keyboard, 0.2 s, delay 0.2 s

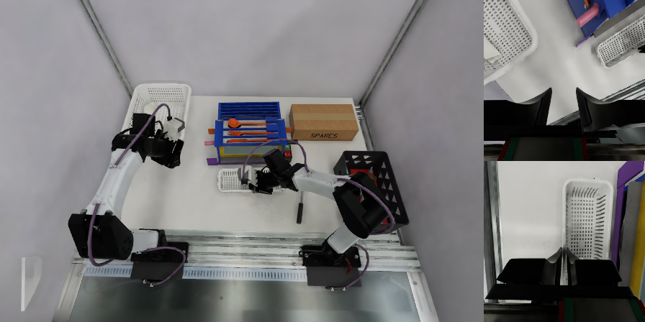R 42 913 407, -70 71 6, -2 -11 99, 7. L -256 779 471, 30 83 48, 86 -1 -51, 51. Camera 960, 0 86 51, 100 0 0

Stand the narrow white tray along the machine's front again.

R> w6 x7 L> x1
